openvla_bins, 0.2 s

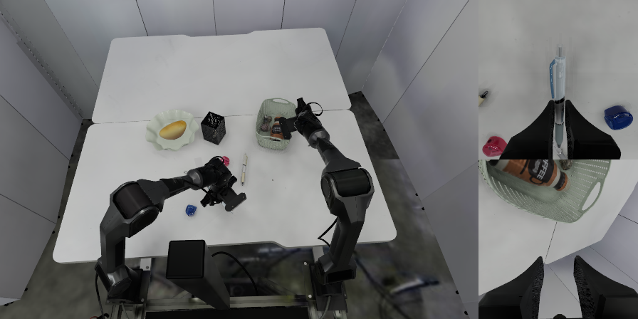R 241 -158 1009, 19 -25 95, -33 -93 -17, 33. L -69 139 977, -4 47 88, -74 57 -34, 10. Camera 963, -1 -52 -86

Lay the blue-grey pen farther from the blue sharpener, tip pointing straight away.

128 145 117 129 130 100 83 135 132 126 128 143 152 0
